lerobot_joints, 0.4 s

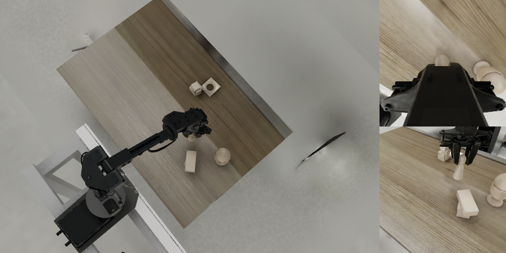R joints -5 5 16 1 70 -47, 302 -27 103, -1 1 -100, 65 -76 -1, 19. Camera 95 -251 1396, 16 18 -97, 75 -66 0
{"j1.pos": -5.4, "j2.pos": 5.0, "j3.pos": 15.8, "j4.pos": 1.1, "j5.pos": 69.6, "j6.pos": -46.7, "grip.pos": 38}

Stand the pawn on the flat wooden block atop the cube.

{"j1.pos": -13.2, "j2.pos": -2.8, "j3.pos": 21.3, "j4.pos": 1.1, "j5.pos": 71.0, "j6.pos": -48.6, "grip.pos": 14}
